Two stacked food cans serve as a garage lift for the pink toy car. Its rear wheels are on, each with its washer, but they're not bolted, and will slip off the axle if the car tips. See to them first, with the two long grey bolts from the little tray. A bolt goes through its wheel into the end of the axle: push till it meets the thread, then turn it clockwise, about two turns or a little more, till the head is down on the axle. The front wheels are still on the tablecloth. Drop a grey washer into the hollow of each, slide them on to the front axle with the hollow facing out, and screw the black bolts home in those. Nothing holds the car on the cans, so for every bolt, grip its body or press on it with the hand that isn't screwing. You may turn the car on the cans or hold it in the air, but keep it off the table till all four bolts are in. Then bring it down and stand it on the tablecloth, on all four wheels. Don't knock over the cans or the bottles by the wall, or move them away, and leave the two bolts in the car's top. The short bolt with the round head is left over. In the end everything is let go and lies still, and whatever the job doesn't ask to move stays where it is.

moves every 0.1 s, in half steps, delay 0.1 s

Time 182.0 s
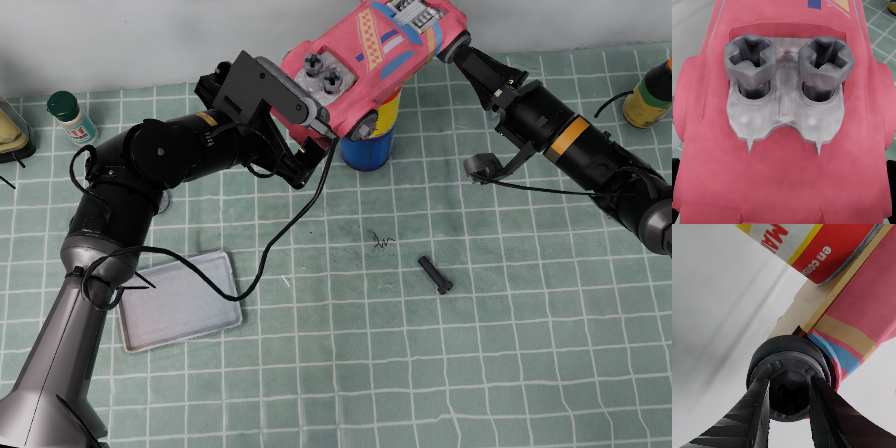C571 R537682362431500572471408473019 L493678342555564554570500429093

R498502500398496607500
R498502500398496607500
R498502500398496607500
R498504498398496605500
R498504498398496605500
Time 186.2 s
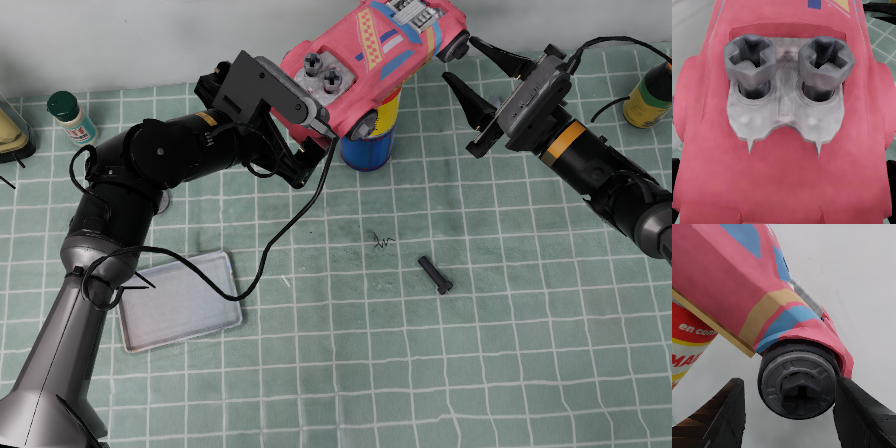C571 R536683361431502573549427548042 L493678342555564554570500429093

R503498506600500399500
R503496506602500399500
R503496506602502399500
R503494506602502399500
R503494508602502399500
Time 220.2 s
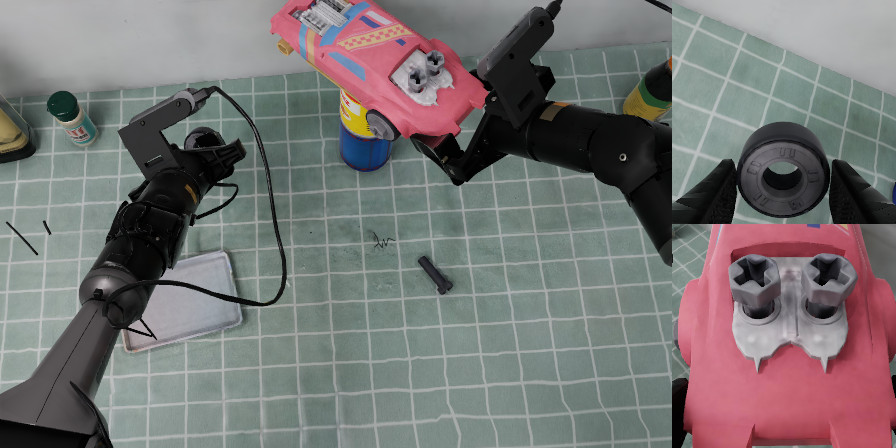C571 R530678343443565550566500575093 L462708347508568573588461527043

L566432528548514458490
L558434526546518458490
L550438521542520456490
L543446516538522455490
L538452506534526455490
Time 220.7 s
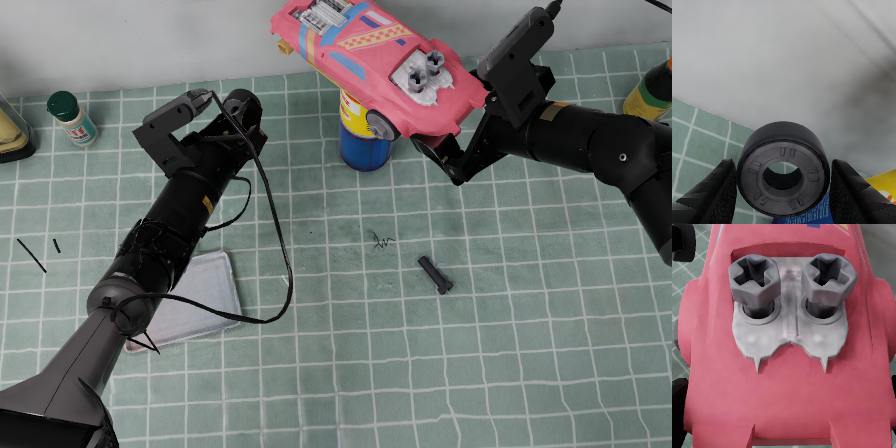C571 R530678343443565550566500575093 L475696353533533588572431499043

L537452495532528455490
L536456485526528458490
L532458481522528460490
L526464482517524467490
L521468486513522473490
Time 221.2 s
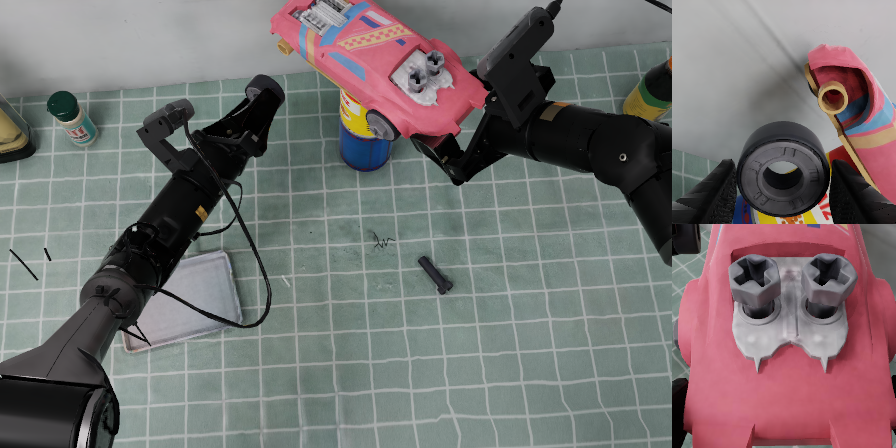C571 R530678343443565550566500575093 L482689352553508584550417476043

L518474496508516481490
L520476506505510486490
L513480509505504492490
L507482507504502496490
L504486504
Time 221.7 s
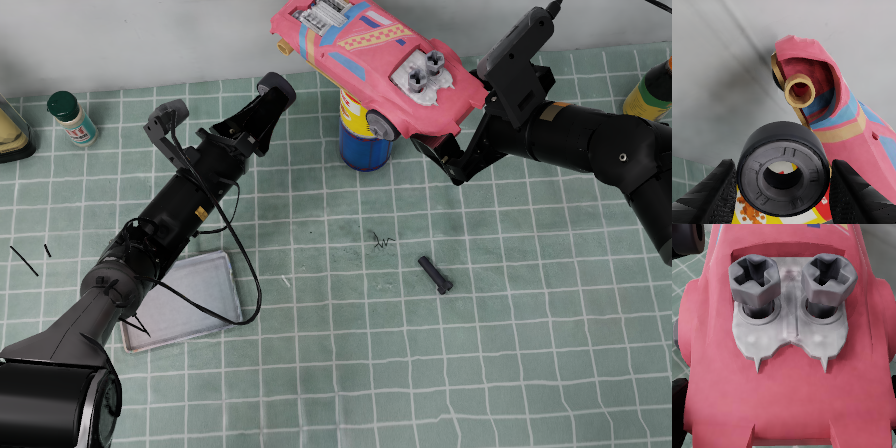C571 R530678343443565550566500575093 L485687352560499580539413470043

L502486502
L502486502
L504486502
L502488500
L502490500
L502494500
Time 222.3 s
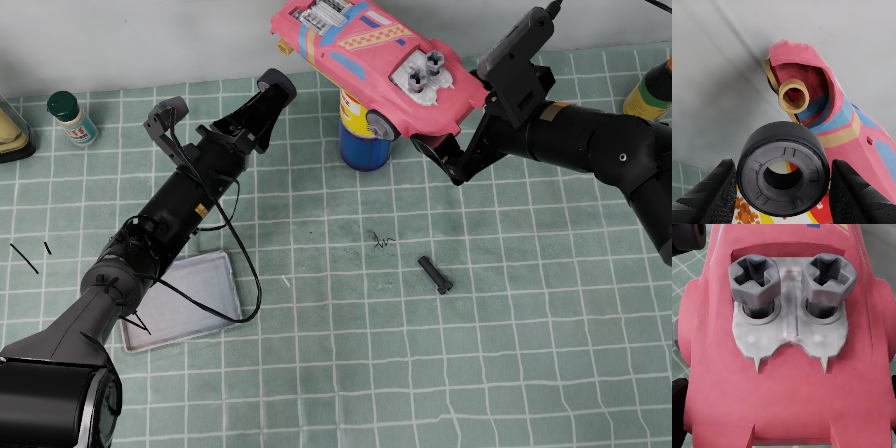C571 R530678343443565550566500575093 L485686352560498580539413469043

L500496500
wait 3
L495492508
L491488515
L486484521
L484488525
L479494526496496502490
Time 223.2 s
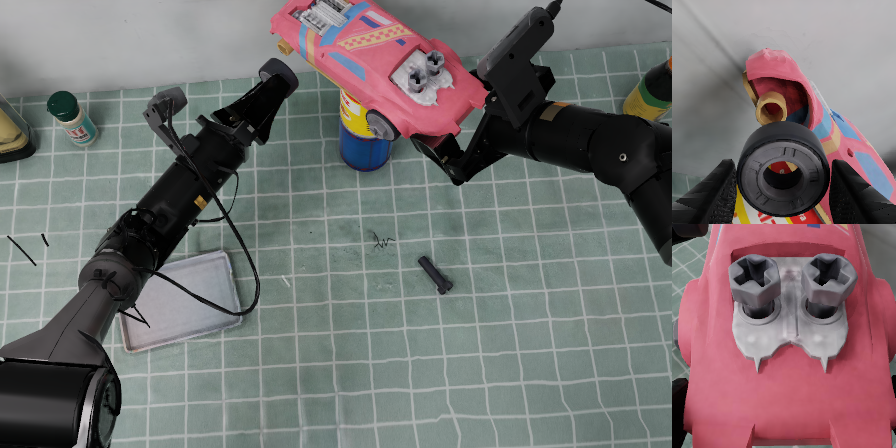C571 R530678343443565550566500575093 L485682354562495578537414465043

L482498524496494502490
L488508521494494501490
L494514518494496501490
L499516516494496501490
L501516514496498502490
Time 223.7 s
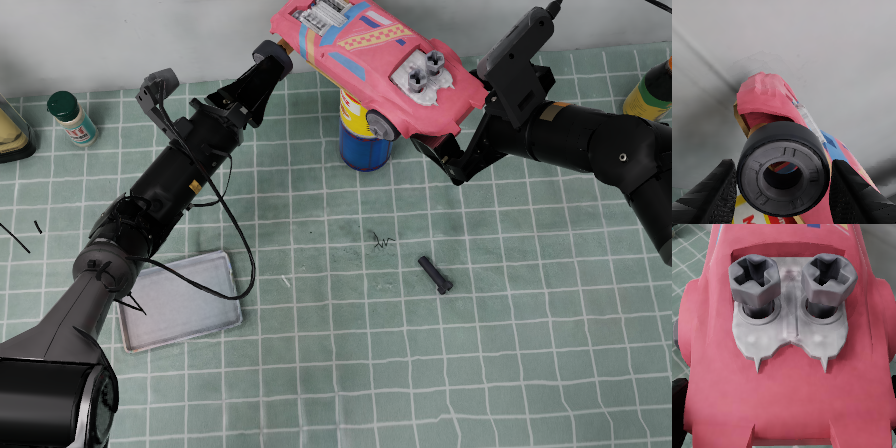C571 R530678343443565550566500575093 L484679358561495579536413466043

L497516512496498504490
L497516508496498502490
L497516506494496501490
L497516506494496501490
L495516506496498502490
